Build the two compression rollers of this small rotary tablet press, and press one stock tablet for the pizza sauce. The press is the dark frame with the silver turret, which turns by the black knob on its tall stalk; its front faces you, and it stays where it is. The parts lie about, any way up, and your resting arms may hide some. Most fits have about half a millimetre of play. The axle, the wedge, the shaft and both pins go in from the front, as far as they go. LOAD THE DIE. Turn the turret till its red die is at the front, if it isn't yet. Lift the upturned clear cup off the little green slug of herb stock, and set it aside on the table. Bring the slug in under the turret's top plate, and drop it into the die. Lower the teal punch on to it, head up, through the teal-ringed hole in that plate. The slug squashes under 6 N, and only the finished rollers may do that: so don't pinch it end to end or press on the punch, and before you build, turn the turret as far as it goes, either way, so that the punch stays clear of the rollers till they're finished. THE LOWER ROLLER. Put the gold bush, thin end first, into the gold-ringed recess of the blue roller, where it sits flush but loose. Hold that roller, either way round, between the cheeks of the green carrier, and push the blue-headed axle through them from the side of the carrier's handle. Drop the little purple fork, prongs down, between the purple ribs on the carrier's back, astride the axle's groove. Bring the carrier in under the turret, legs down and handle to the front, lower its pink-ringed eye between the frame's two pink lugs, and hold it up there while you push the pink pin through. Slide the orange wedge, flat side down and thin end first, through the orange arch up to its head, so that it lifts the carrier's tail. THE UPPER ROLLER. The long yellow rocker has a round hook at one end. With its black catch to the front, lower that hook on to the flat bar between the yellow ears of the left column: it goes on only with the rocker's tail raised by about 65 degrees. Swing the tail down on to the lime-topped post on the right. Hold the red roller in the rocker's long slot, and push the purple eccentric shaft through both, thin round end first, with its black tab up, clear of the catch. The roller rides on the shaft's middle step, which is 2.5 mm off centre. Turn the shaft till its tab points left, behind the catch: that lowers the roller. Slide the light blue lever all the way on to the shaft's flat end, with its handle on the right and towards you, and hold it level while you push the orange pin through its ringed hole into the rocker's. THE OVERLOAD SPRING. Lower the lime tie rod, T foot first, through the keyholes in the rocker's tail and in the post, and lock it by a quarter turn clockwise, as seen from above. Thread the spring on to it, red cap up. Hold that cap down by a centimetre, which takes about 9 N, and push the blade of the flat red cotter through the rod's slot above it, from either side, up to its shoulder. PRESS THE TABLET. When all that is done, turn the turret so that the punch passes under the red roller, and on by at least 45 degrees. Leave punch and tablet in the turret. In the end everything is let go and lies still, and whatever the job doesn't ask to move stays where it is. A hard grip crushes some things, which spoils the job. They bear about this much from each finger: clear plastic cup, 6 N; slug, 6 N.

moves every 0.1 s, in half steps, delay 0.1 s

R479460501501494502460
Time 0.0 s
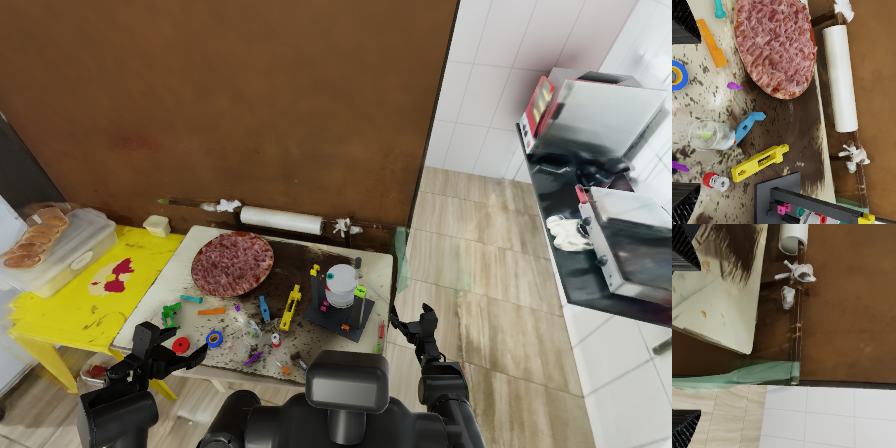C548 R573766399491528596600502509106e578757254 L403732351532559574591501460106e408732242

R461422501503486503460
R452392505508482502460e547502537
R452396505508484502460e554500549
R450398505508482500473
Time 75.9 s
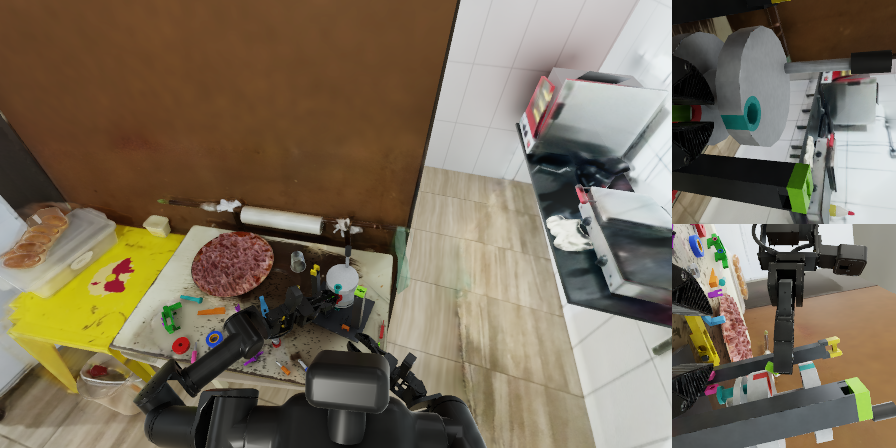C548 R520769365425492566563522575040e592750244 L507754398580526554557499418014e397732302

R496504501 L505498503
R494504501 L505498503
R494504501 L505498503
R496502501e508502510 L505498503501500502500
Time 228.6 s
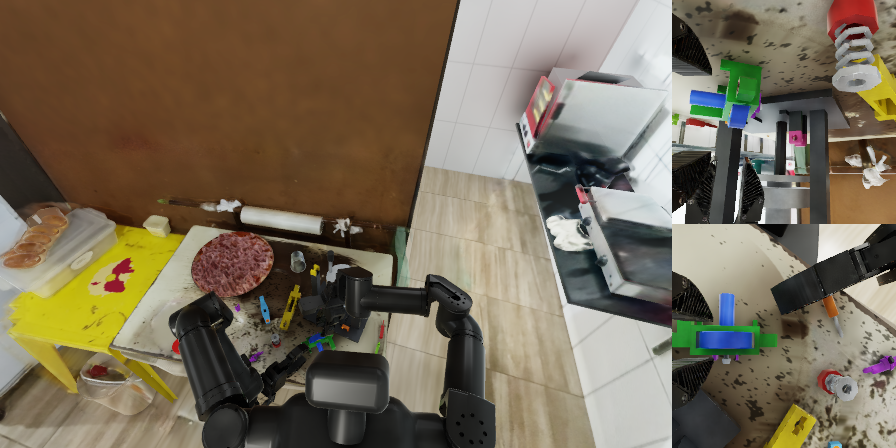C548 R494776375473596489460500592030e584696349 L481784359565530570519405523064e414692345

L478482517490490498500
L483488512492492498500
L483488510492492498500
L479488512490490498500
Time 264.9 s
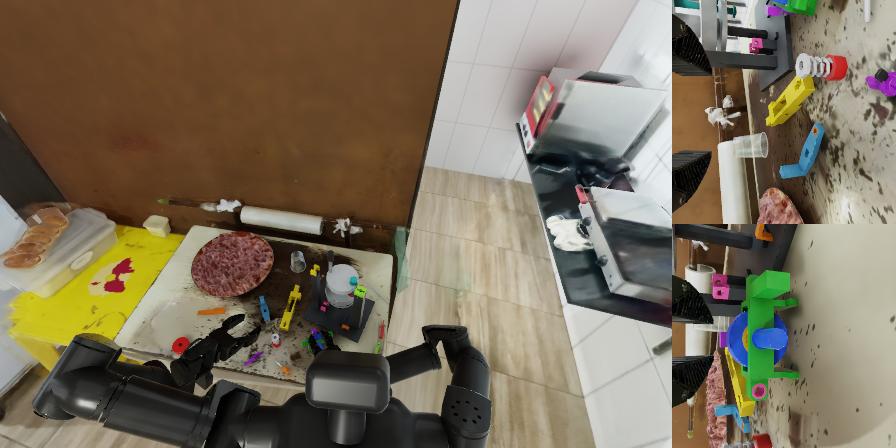C548 R490778372466550580408500461026e594725334 L433759374543550575413498550063e387654295

L378576484467460509500e510488517
L383568475468460507500e510490519
L387564464468462505500e510488517
L393554459470462505500e510490517
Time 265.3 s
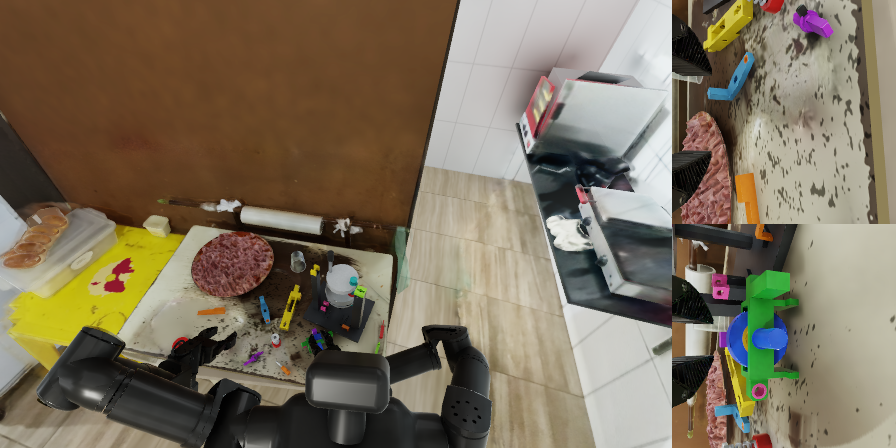C548 R490778372466550580408500461026e594725334 L408773371517569570402502522063e389651299

L402548453472464504500e510490517
L415538452477466503500e510492517
L427532452479470503500e509494514
L440526457481474502500e507494512
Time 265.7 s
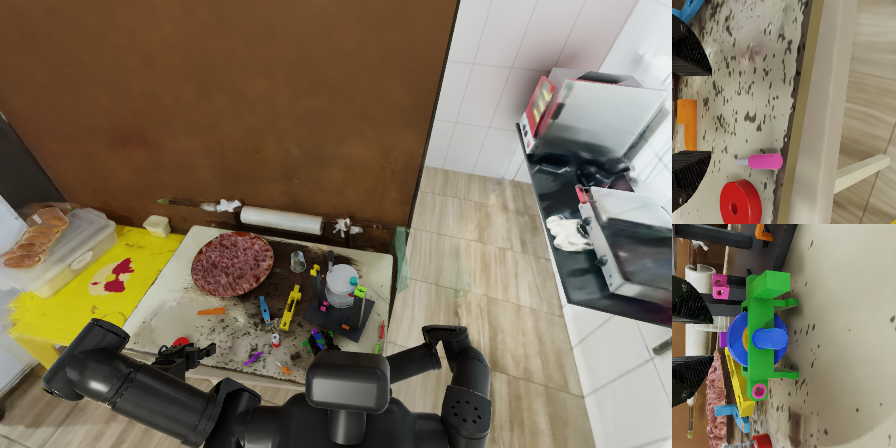C548 R490778372466550580408500461026e594725334 L389782361499581558400502495063e391649302

L453518464485478501500e507496512
L467512474492484500500e506496510
L481506483496492501500e503498505
L492504492e501500502
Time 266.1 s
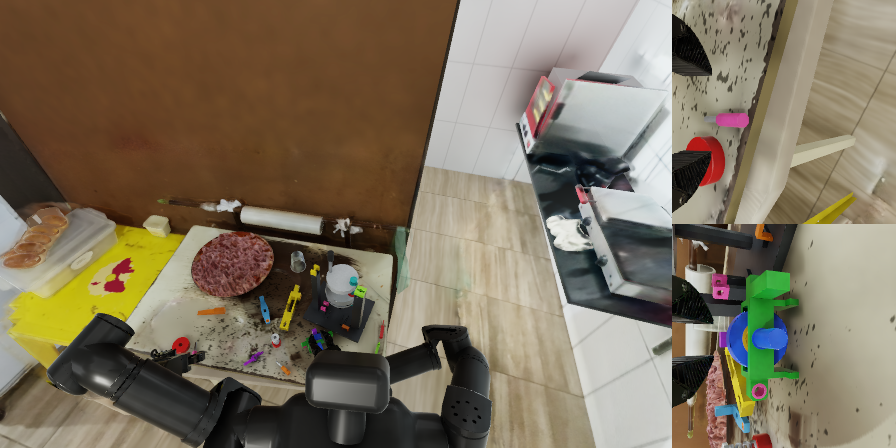C548 R490778372466550580408500461026e594725334 L380785355491586550402501481063e392648303

L497502497
L496502499
hold
hold
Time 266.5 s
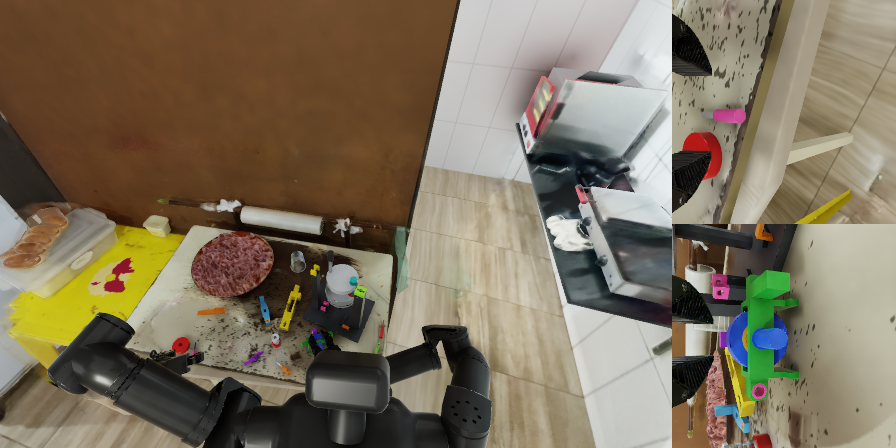C548 R490778372466550580408500461026e594725334 L380786354490586549402500480063e392648304

hold
hold
hold
L500504500500500500477
L500508502500500500477
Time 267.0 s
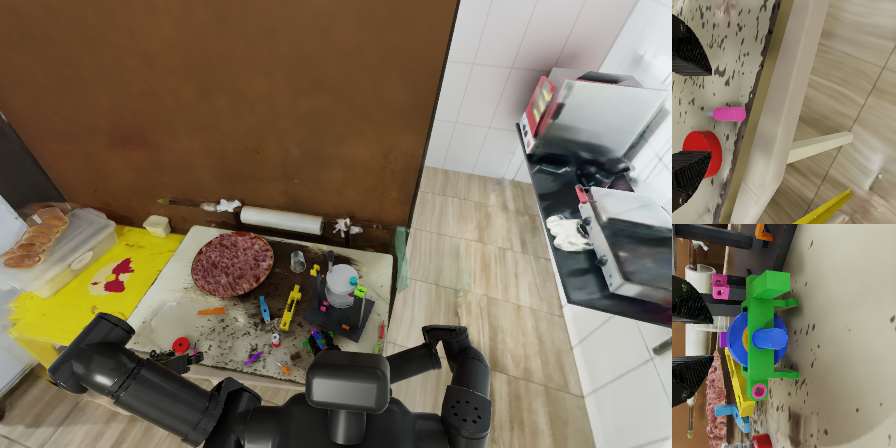C548 R490778372466550580408500461026e594725334 L379786354490586549402500480061e392649304

L500510502500500500483
L500508502500502500494
L500508502
L500508502
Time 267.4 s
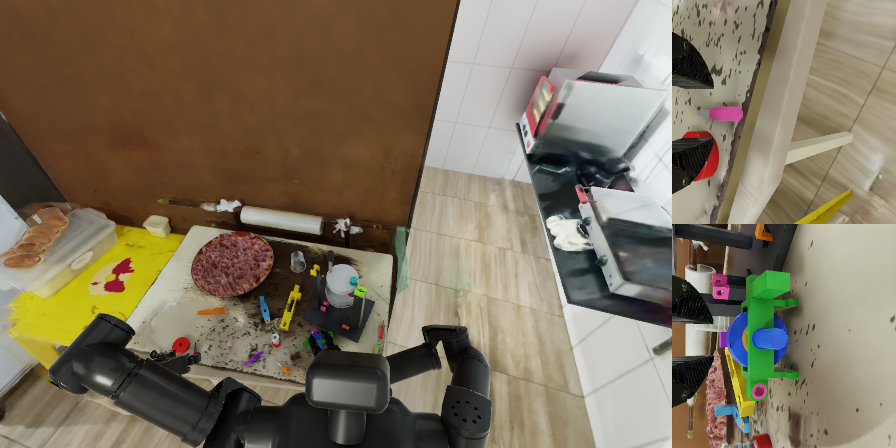C548 R490778372466550580408500461026e594725334 L379787355490586549402500481042e391650304

L500508502
L500508500
L500506500
L500506500
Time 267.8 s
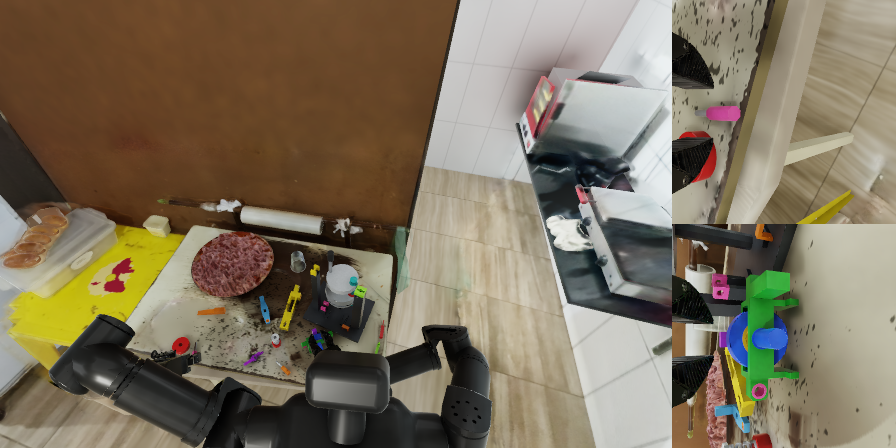C548 R490778372466550580408500461026e594725334 L379789355490586549402500481041e391651304

L500506502
L500508500502502500500
L500506500
L498506500
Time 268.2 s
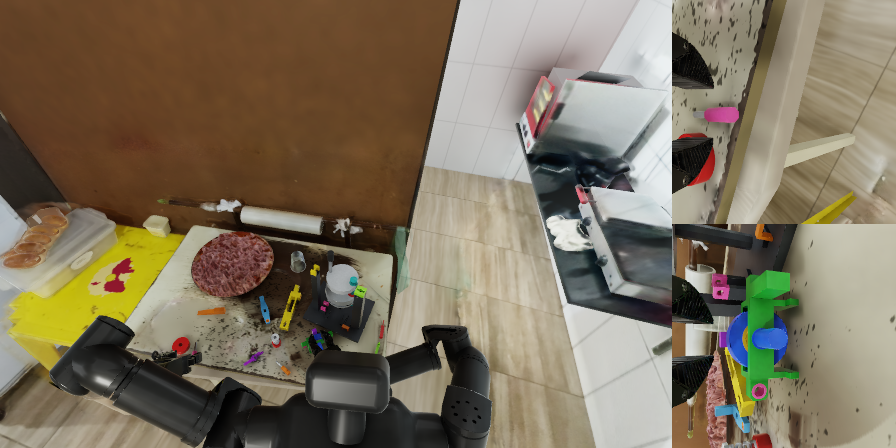C548 R490778372466550580408500461026e594725334 L379790356491586550402500482041e390653304

L498506501
L500506502
L500506500
hold
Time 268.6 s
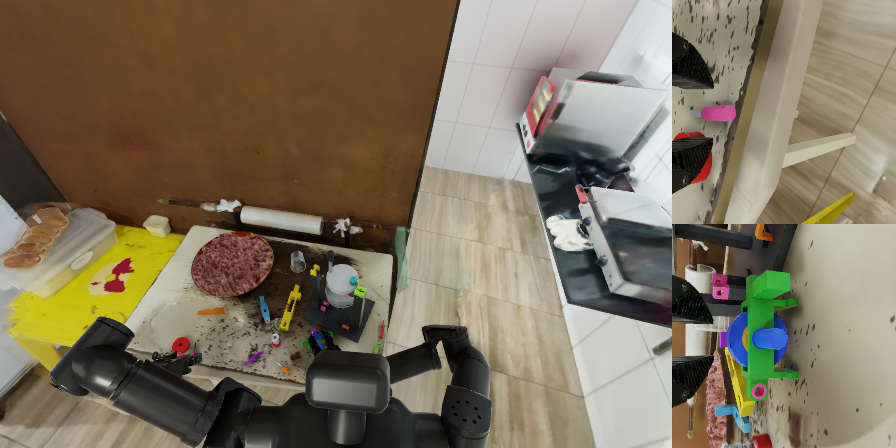C548 R490778372466550580408500461026e594725334 L379791356491586550402500482041e389654304

hold
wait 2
L500506502
L499510504
L500512502
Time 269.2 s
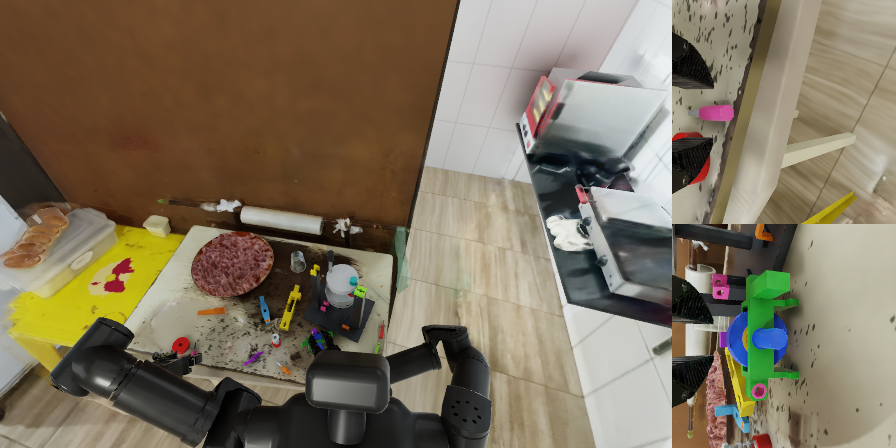C548 R490778372466550580408500461026e594725334 L379792356491586550402500482041e389655304

L500510502
L500510502
L501508502
L501506502
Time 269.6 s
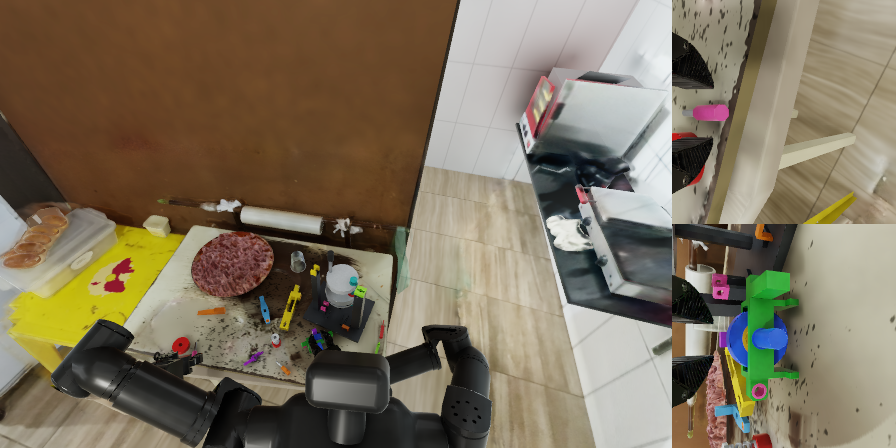C548 R490778372466550580408500461026e594725334 L378794357491586550402500482041e388657304

L500506502
L500506502
L500508500
L500506500
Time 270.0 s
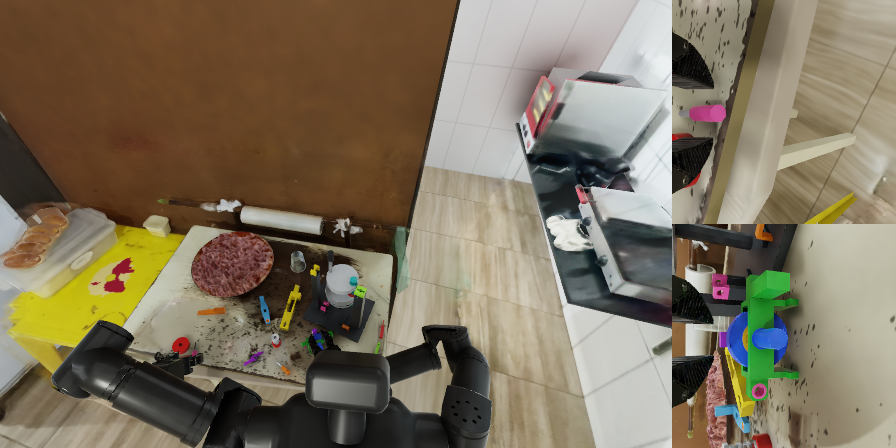C548 R490778372466550580408500461026e594725334 L379795357491586550402500482041e388658304

L500506500
L500506502
L500506502
L500506502
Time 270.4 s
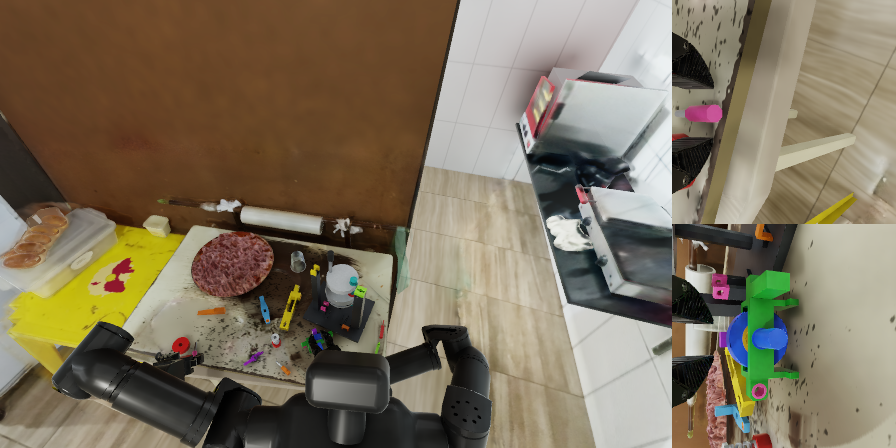C548 R490778372466550580408500461026e594725334 L378796358491586550402500482041e387659304

L500506502
L500506500
L500506500
L500506500
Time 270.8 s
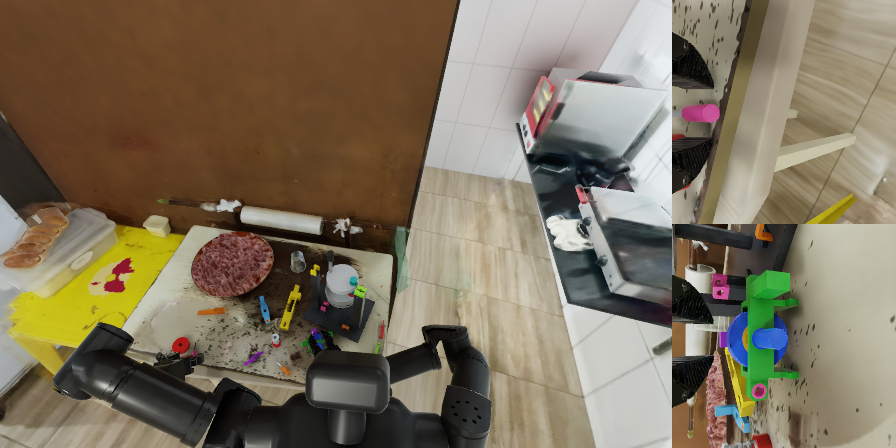C548 R490778372466550580408500461026e594725334 L378797358491586550402500482041e387660304

L500502500500500500460
L500500500500500500460
L500500500500500500470
L500500500500500500486
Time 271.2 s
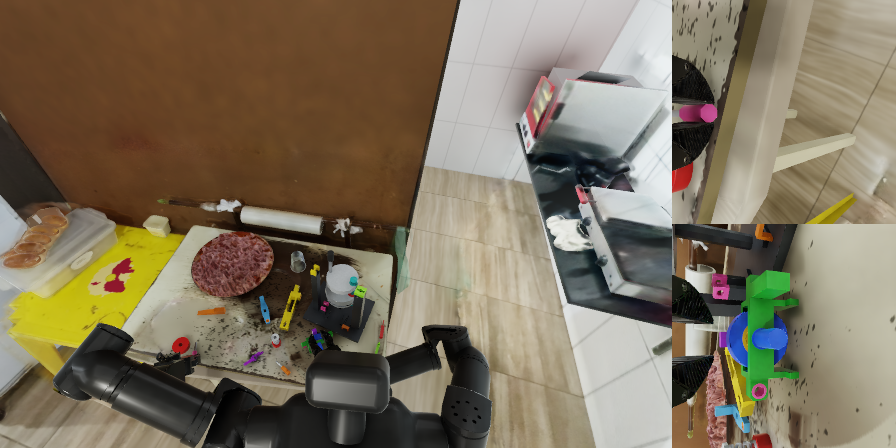C548 R490778372466550580408500461026e594725334 L378798358491586550402500482015e386661304

L500500500500500500486
L500500500500500500486
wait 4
R504494499493500496538 L500488500
R509488498485500493538 L500476500
R510476502485500494529 L500468502
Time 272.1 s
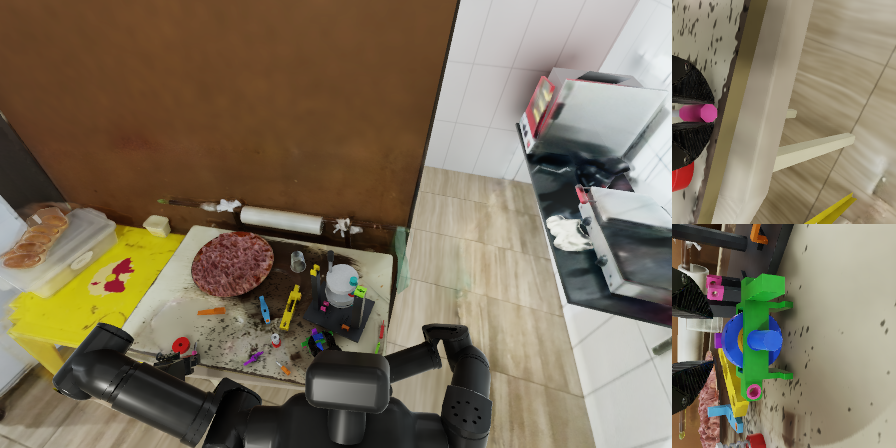C548 R491778371468554578408501461044e594724335 L378796358491586550402500482015e387660304

R507476504487500495511 L501472502
R510478502487500495500 L501472502
R510478502485500494500 L501470502
R510478502485500494500 L500468502
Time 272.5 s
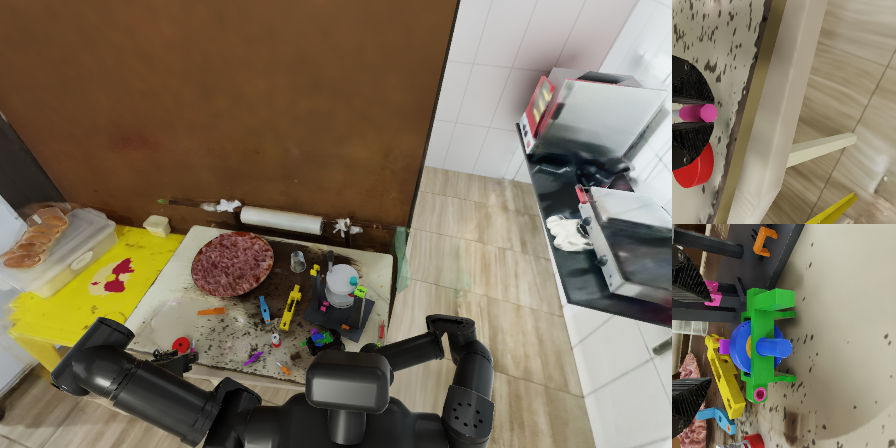C548 R493775371470564570408500461063e596718338 L378791358491586550402500482015e389654305

R507476504487500495500 L500472500
R514480503479500491500 L500484500
R518484502474500490500 L500494500
R510482510485502494500
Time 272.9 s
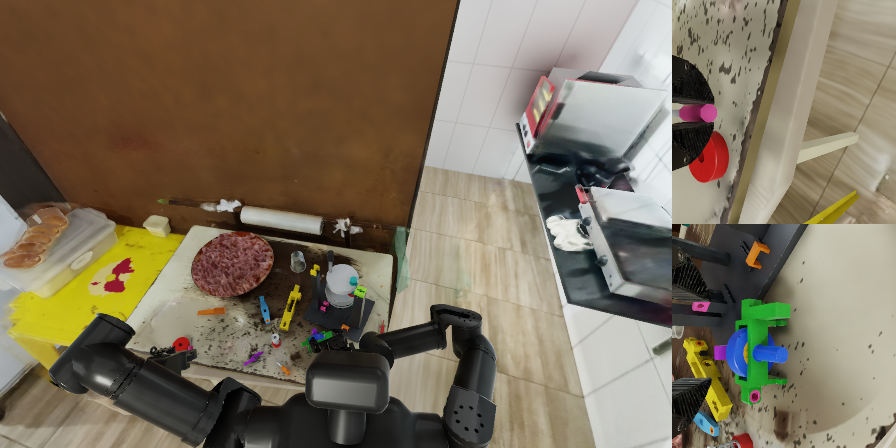C548 R496773369475577559408500460064e596712341 L378787358490586550402500482015e391650304

R510494509485502494500
R513506497479500491500
R509500504483500492500
R505502503485500494500
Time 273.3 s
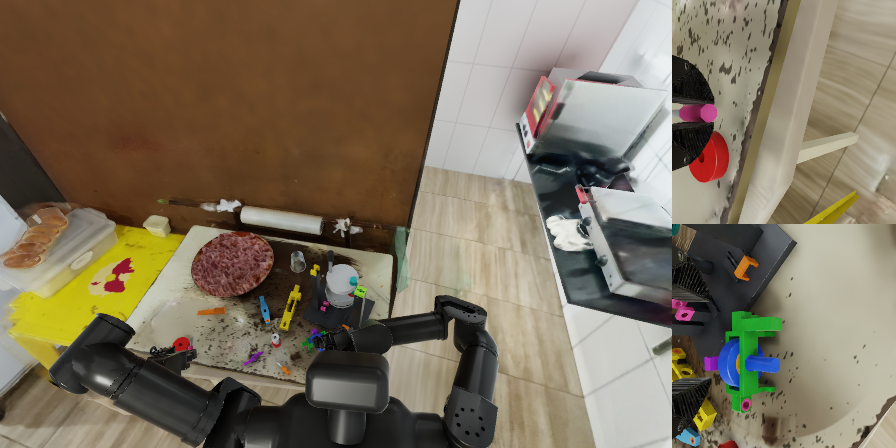C548 R499773369480585548408500461064e596706342 L378787358491586550402500482015e391650304

R505506503487500495500
R505508503489500495500
R502508500490500498500
R502506500492500498500
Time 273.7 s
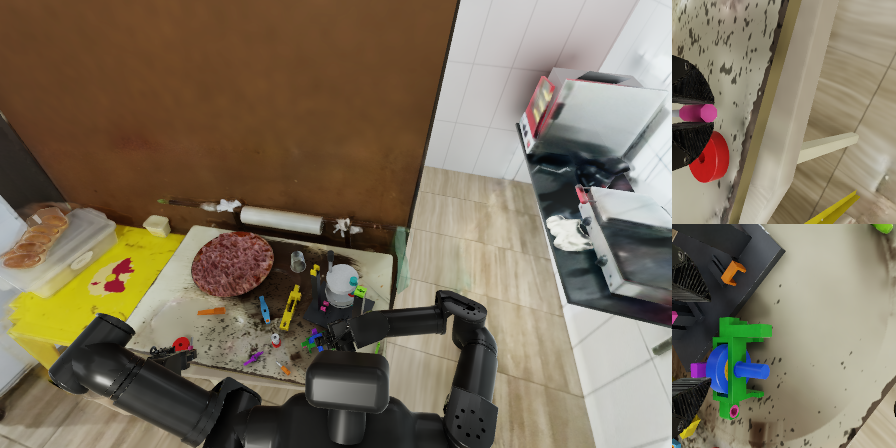C548 R501775369483590540408500461064e595704344 L378786358491586550402500482015e392650304

R502506499493500496500
R500502500494500499500
R500502500494500499500
R500504500494500499500
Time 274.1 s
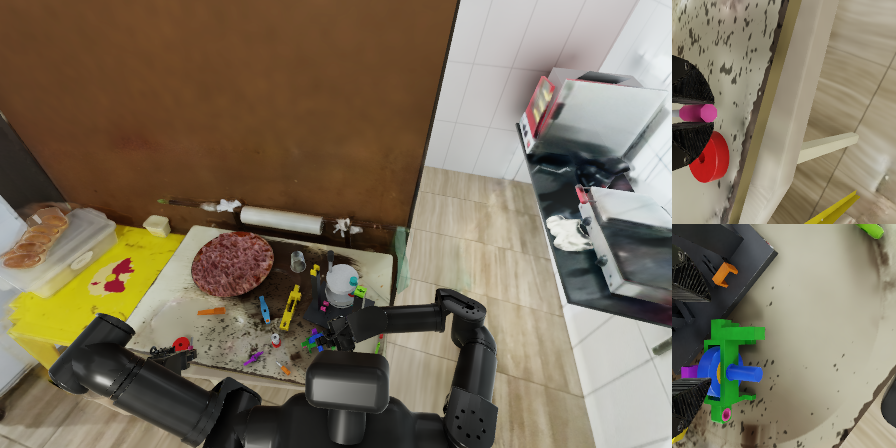C548 R502776369485592535408500461064e595703344 L378786358491586550402500482015e392650304

R500504500494500499500
R500504500494500499500
R500502500494500499500
R498502500
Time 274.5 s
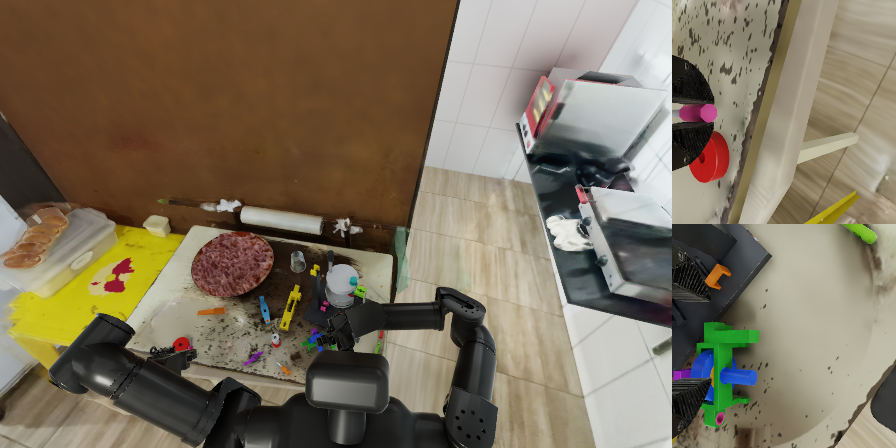C548 R503777369487594531408500461064e594703344 L378786358491586550402500482015e392650304

R498502500496500499500
R499504498494500499500
R500504500494500499500
R500504500496500499500
